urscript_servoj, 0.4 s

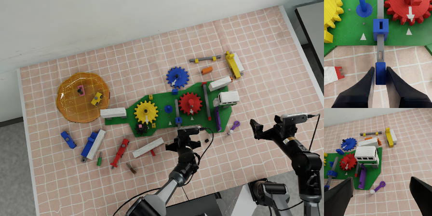R joints -17 49 -45 19 46 -16, 253 -318 258, 73 2 -69, -10 -99 -13, 90. L joints -57 112 -69 40 35 -79, 299 -29 50, 50 -9 -86, -17 -98 1, 17. Camera 167 97 1180, 25 -7 -97, -27 -96 0
servoj([-0.2921, 0.8539, -0.7892, 0.3350, 0.8039, -0.2782]) # right
rq_move(29) # right
servoj([-0.9929, 1.9572, -1.2068, 0.7043, 0.6090, -1.3812]) # left
rq_move(213) # left

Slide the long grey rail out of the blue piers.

rq_move(30) # right
servoj([-1.0236, 1.9289, -1.1678, 0.7087, 0.6209, -1.4112]) # left
rq_move(255) # left
